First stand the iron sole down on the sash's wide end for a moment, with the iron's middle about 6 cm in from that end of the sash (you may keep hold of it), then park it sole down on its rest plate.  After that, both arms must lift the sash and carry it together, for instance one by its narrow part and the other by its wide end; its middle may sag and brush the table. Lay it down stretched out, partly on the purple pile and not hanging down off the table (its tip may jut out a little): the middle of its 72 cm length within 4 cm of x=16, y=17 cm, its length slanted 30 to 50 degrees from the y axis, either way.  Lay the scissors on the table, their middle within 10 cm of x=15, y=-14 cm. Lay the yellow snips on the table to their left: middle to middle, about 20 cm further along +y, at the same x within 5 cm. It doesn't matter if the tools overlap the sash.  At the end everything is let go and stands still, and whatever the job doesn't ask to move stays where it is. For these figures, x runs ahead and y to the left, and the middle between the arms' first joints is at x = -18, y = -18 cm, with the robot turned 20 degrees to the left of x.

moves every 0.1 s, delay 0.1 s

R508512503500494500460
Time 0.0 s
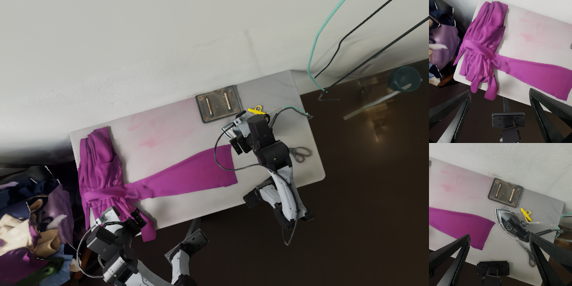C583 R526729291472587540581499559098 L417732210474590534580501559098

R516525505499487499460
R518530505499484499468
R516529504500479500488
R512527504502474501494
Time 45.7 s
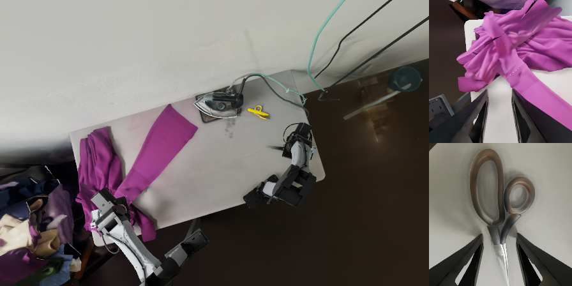C583 R596807278517598495471500404054 L400761214469594489472502596040

R498503498500499501487
R498502498499500501487
R498502497499500501487
R498502497499500501487
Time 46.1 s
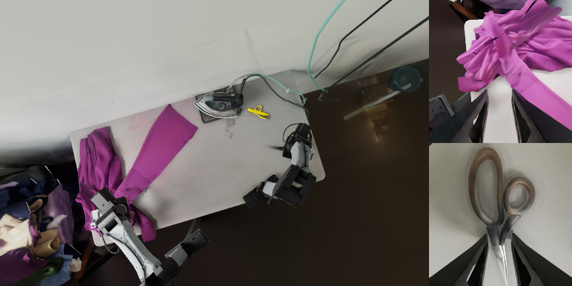C583 R596807278518598495471500404037 L400761214469594489472502596040

R498502498499500501487
R498502498499500501487
R498502498499500501494
R498502498499500501494
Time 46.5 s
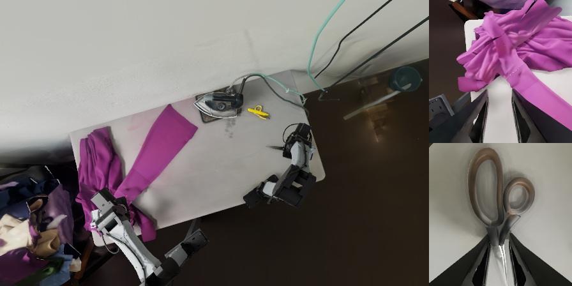C583 R596807278518598495472500404032 L400761214469594489472502596040

R498502498499500501494
R498502498499500501504
R498502498
R498502498
R498502498
R498502498
R498502498
R498502498
R495483497
R492464497
R482458495499493501500
R477456500502487500500
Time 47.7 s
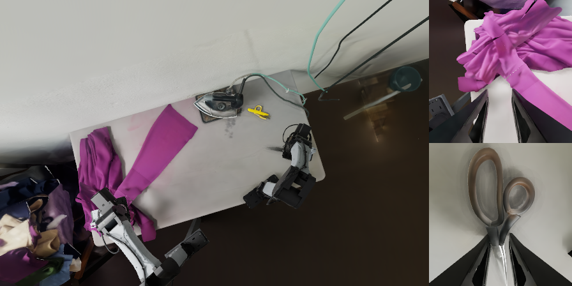C583 R595804275516598492472497404032 L400761214469594489472502596040

R465469499502480500500
R457480495500476501500
R468489494500482501500
R467492492500482501500
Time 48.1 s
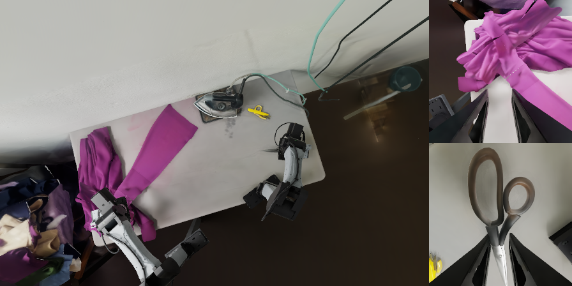C583 R585796276518598497491499400032 L400761214469594489472502596040

R465492494501481501500
R471492497501484500500
R468491497502483500500
R466492497502482500500
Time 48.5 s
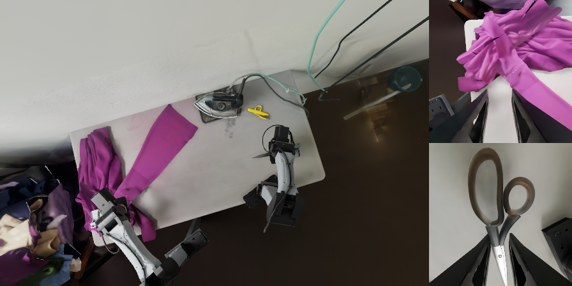C583 R574796273518598500512498401032 L400761214469594489472502596040

R471493496502485500500
R469492496502484501500
R466492495501483501500
R472493496501486501500
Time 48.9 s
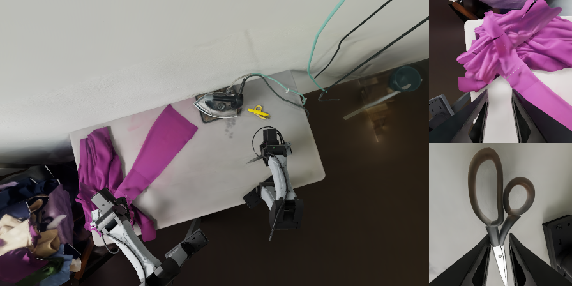C583 R565795272518598503531498405032 L400761214469594489472502596040

R469493495502485501500
R466493494502485501500
R471493495502487501500
R469492496502486501500
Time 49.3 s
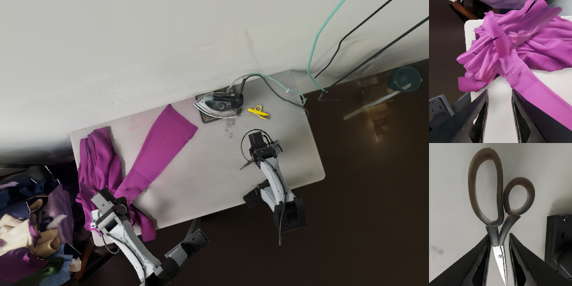C583 R552795270516598507554497416032 L400761214469594489472502596040

R466492496502485501500
R471492497502487501500
R468492498502486501500
R464490499503485502500
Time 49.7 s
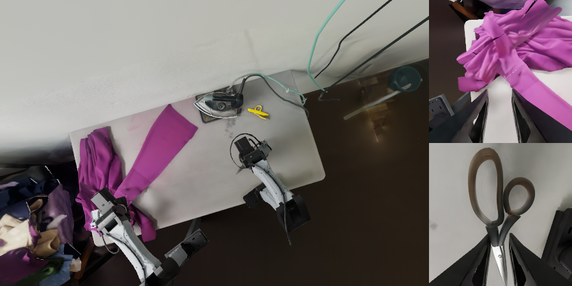C583 R545796268515598508566496425032 L400761214469594489472502596040

R468490501503488502500
R464488503504486503500
R460488503503485503500
R465489504503487503500
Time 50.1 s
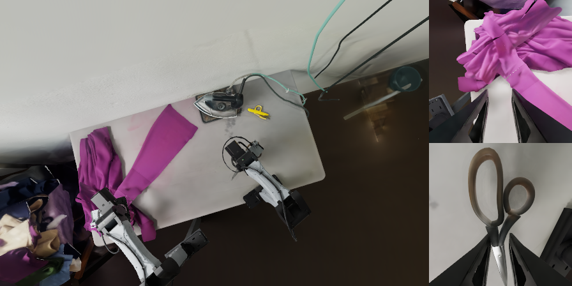C583 R536796266515598510577495437032 L400761214469594489472502596040

R461489503504485504500
R458489502504483504500
R464489502503485504500
R458489503503483504500
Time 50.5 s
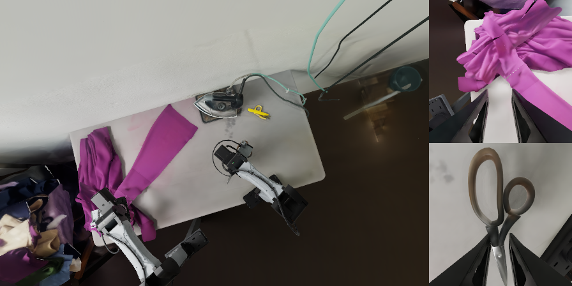C583 R526796264513598512587494452032 L400761214469594489472502596040

R456489502503481505500
R462489501503484504500
R458489500503482505500
R455489499502480505500
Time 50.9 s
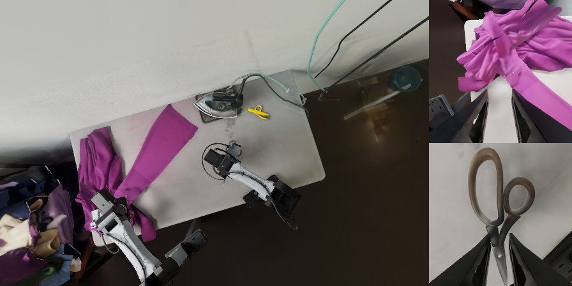C583 R516795263510598514595495468032 L400761214469594489472502596040

R461489500502483504500
R458491500502481505500
R457492498501479505500
R458502497501481505500
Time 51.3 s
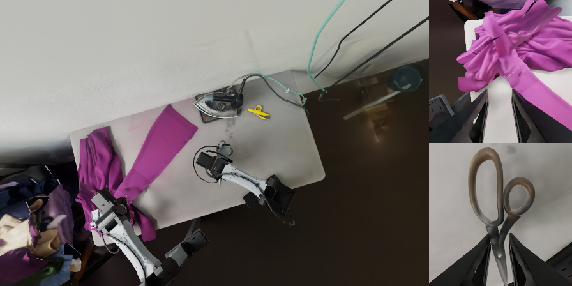C583 R507796262508598516599494485032 L400761214469594489472502596040

R462508498501485505500
R472506500501491505500
R478506501501494506500
R482505501502496506500
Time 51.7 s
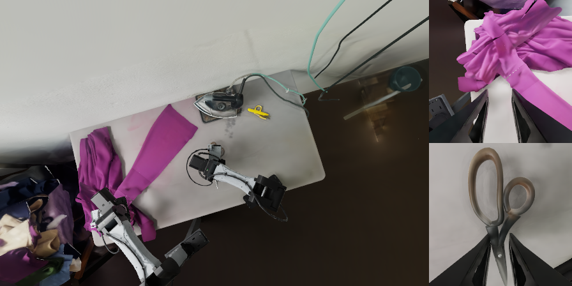C583 R500800261506599516600494499032 L400761214469594489472502596040

R485507500501498506500
R489508499501498504500
R489507499501499504500
R488503499501499504500
